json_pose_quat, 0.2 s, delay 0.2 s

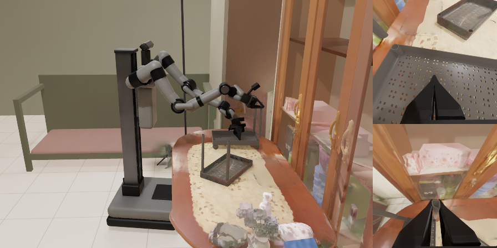R 750 -192 284, 90 9 -42, 10 -99 0, 13. L 639 -138 50, 21 -73 -65, -96 -27 -1, 0. Base. Camera 506 -2061 842, -10 93 -34, 99 11 0
{"right": {"position": [0.750, -0.192, 0.284], "rotation": [0.029, -0.843, -0.041, -0.536], "gripper": 0.013}, "left": {"position": [0.639, -0.138, 0.050], "rotation": [0.248, 0.722, -0.552, 0.335], "gripper": 0.000}, "base": [0.000, 0.000, 0.000]}

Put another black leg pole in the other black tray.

{"right": {"position": [0.750, -0.203, 0.288], "rotation": [0.029, -0.842, -0.042, -0.537], "gripper": 0.000}, "left": {"position": [0.636, -0.132, 0.040], "rotation": [0.247, 0.731, -0.548, 0.322]}}
